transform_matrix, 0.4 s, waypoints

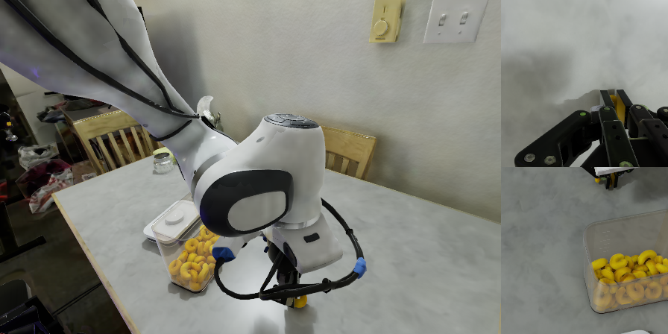R 540 -272 24, 0 0 -100, 96 30 0, 12. Camera 295 -442 464, 62 63 -47, 68 -73 -7
matrix: -0.295 0.955 -0.002 0.540 0.955 0.295 0.000 -0.272 0.001 -0.002 -1.000 0.024; gripper: 0.012

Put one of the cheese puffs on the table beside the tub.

matrix: -0.293 0.956 -0.004 0.537 0.956 0.293 0.003 -0.271 0.004 -0.003 -1.000 0.025; gripper: 0.013
